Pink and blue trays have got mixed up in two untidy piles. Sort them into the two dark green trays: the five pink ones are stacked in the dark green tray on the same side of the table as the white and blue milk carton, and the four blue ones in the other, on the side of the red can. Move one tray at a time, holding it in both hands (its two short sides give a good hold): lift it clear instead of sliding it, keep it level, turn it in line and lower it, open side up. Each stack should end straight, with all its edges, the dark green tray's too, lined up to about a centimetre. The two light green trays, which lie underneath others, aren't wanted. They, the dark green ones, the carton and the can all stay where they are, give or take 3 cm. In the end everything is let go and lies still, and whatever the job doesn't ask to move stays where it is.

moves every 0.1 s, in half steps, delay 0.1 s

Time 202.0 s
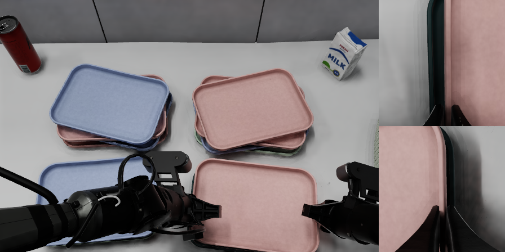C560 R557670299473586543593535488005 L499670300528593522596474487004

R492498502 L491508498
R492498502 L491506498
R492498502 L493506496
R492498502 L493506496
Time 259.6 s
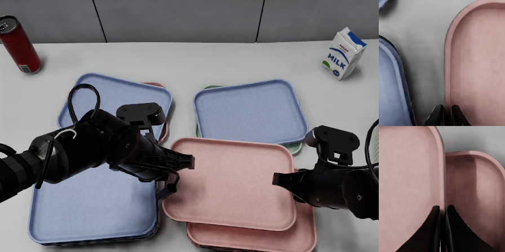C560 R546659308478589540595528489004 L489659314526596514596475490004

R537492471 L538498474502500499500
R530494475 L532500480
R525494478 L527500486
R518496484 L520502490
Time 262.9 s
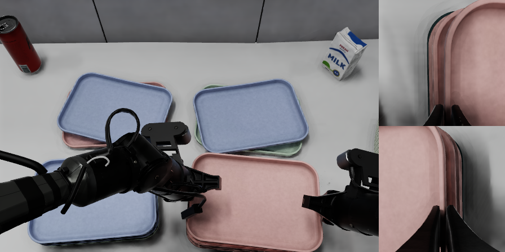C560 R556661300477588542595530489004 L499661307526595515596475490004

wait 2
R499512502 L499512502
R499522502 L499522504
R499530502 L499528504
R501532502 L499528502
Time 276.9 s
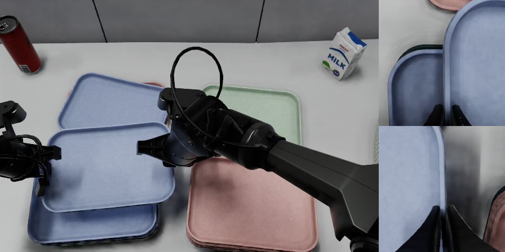C560 R489656320475594523597523508004 L432657315523596519596475509005

R469506465 L469506465
R475506472 L475506470
R484504482 L484502480
R488506487 L487506485
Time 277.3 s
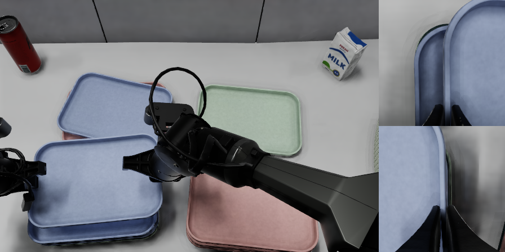C560 R484658314476594523597523508004 L427659310523595519596475509005

R491510490 L491508490
R491512490 L493510490
R493512491 L493510490
R493512491 L493510490
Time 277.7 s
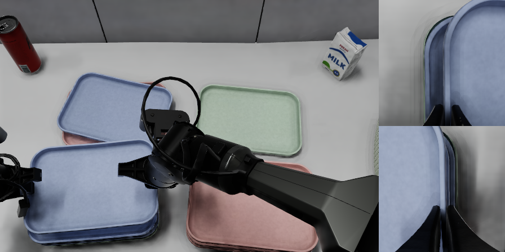C560 R482659312476594523597523508004 L425660308523595519596475509005

R494514493 L493510491
R494510495 L496506495
R498506499 L499502496
hold
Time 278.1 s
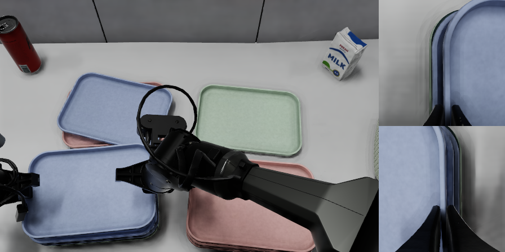C560 R481661311475594523597523508004 L424662307523595519596475509005

hold
hold
hold
hold
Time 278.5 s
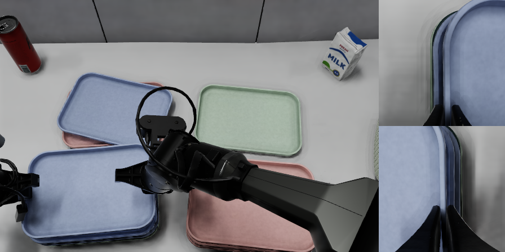C560 R481661311475594524597523508004 L424662307523595520596475509005

hold
hold
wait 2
R504510499498502501500 L504510499
R506522498 L504518501500502500500
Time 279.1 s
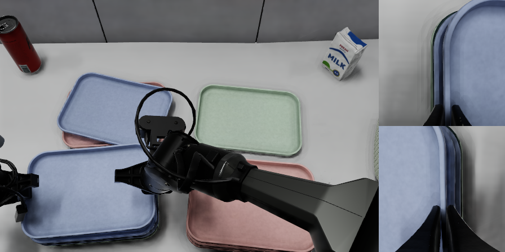C560 R481661311476594524597523508004 L424662307523595520596475509005

R506526498 L504524501
R504528499 L504526501
R502524499 L505522503
R500520500 L503518503
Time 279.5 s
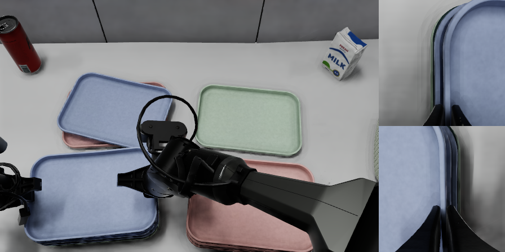C560 R481664311475594524597524508004 L424665306523595520596475509005

R500514500499502498515 L504512505500502500514
R502508499498502499515 L503508503498502501514
R502504501498502501510 L503506503498502501510
L501506502
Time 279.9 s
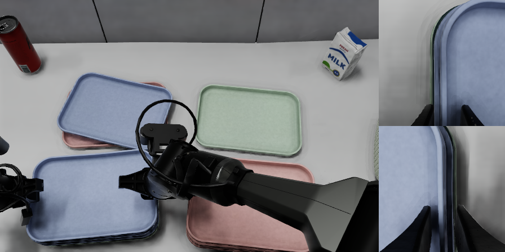C560 R482667311476594524597522508018 L425666306524595520596474509018

L501506502
R498498501 L501506502
R496476501 L501486504
R496454501 L501464504
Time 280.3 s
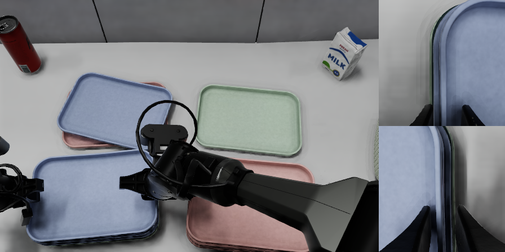C560 R482667311477594524597522508018 L425666306523595520596474510018

R498438509 L499448513
R499428517501502502500 L501444518501506502500
R501444546503508503500 L502462543503510503500
R503462570503512503500 L502480566503512503500
